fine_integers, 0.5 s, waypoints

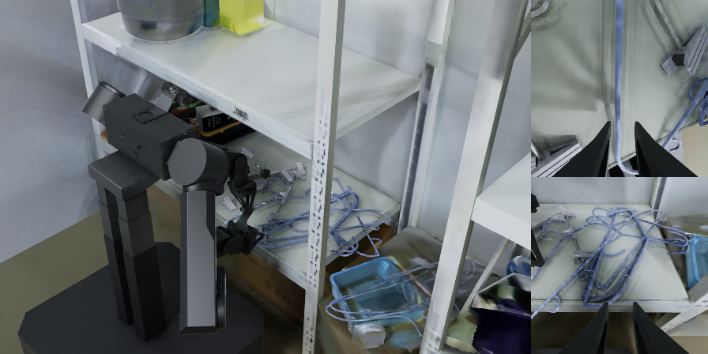R 194 -213 112, 91 2 -41, 2 -100 0, 23. L 330 -22 33, 0 -31 -95, -27 -92 30, 23. Camera -833 -1286 1410, 57 57 -59, 71 -70 0
19448,-21343,11225,-26320,-243,-16964,2309,32966,-2205,3261,28030,-3832,577,2285

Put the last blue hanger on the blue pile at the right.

19443,-21288,11248,-26397,-407,-16851,2406,33150,-2336,1668,28133,-3629,527,2400
